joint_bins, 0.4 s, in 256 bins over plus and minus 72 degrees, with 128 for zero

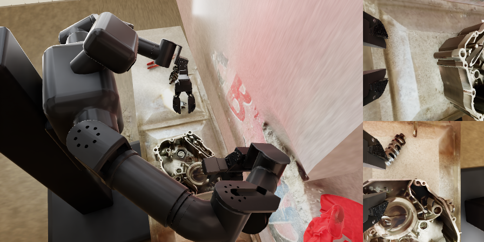R joints -100 -54 126 -92 3 -49 63, 308 -260 141, -36 5 -93, 12 99 0, 41. L joints -24 57 -46 -104 1 12 -67, 342 170 65, -13 -54 -83, -97 24 0, 37. Camera 96 -525 1048, 18 54 -82, 95 -32 0

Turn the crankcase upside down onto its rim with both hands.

128 128 128 128 128 128 128 123 135 119 133 127 131 130 130 112
